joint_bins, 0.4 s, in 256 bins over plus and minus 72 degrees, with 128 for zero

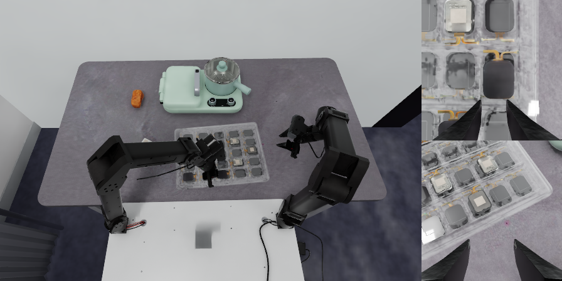R joints -23 87 62 -64 -39 -91, 280 -309 126, 24 57 -79, 92 -39 0, 43. L joints -57 104 65 -28 8 25, 191 -50 45, 4 -40 -92, -100 -10 0, 24. Camera -145 -11 916, 48 -3 -88, -3 -100 2

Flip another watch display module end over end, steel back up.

128 128 128 128 128 128 125 127 126 125 130 128 126 70
